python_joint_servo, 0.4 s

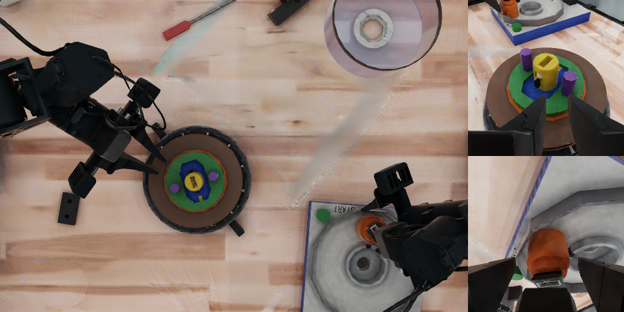R joints 27 67 27 -20 3 6, -108 -220 62, -18 46 -87, -94 -34 1, 62. L joints 20 78 32 2 46 36, -6 118 123, -50 -71 -49, -82 57 -1, 16. Camera 4 6 856, 0 0 -100, 1 -100 0
right.servo_j([0.463, 1.166, 0.474, -0.358, 0.052, 0.100])
right.gripper.move(0.062)
left.servo_j([0.355, 1.356, 0.562, 0.037, 0.802, 0.629])
left.gripper.move(0.016)

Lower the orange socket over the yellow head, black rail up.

right.servo_j([0.462, 1.165, 0.470, -0.353, 0.049, 0.093])
right.gripper.move(0.000)
